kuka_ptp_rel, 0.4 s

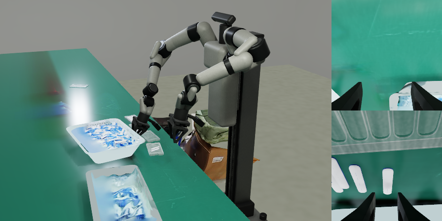R joints -57 39 -88 -97 -71 -8 -47, 435 -73 25, 44 1 -90, -3 100 0, 21. L joints -70 78 -80 -112 -73 -44 -26, 357 294 160, 26 -1 -97, 7 100 1, 47. Camera 885 1717 839, -31 -89 -34, -95 33 0

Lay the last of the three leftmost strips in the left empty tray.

R: PTP_REL {A1 1.03, A2 -0.61, A3 0.01, A4 1.04, A5 -0.86, A6 0.36, A7 0.39}
R: GRIP(21.3)
L: GRIP(47.8)
